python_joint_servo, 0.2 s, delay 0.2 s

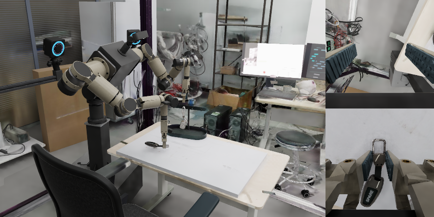R joints -6 106 -150 48 -149 85 35, 404 -128 42, 1 2 -100, 33 -94 -1, 21. L joints -157 -74 117 -118 -37 132 -46, 366 448 146, -3 -2 -100, 4 -100 2, 76. Camera 966 -1672 884, -33 88 -34, 94 35 0
right.servo_j([-0.097, 1.853, -2.620, 0.846, -2.605, 1.489, 0.613])
right.gripper.move(0.021)
left.servo_j([-2.734, -1.289, 2.034, -2.067, -0.641, 2.300, -0.809])
left.gripper.move(0.076)

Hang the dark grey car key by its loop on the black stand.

right.servo_j([-0.105, 1.779, -2.610, 1.065, -2.568, 1.331, 0.406])
right.gripper.move(0.000)
